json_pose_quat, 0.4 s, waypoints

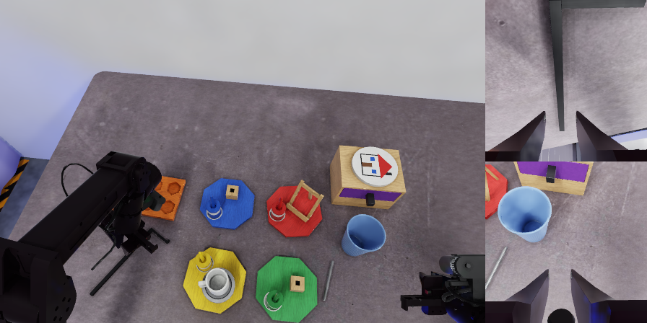R 295 -315 202, 57 7 -82, 14 -99 1, 20. L 312 303 54, -41 24 -88, -50 -86 0, 27. Camera 152 -4 782, 51 7 -86, 12 -99 -1
{"right": {"position": [0.295, -0.315, 0.202], "rotation": [0.016, -0.951, -0.069, -0.301], "gripper": 0.020}, "left": {"position": [0.312, 0.303, 0.054], "rotation": [0.065, -0.937, 0.252, 0.235], "gripper": 0.027}}

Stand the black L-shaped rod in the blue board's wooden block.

{"right": {"position": [0.295, -0.315, 0.201], "rotation": [0.015, -0.951, -0.069, -0.300], "gripper": 0.021}, "left": {"position": [0.296, 0.314, 0.013], "rotation": [0.066, -0.937, 0.252, 0.232], "gripper": 0.028}}
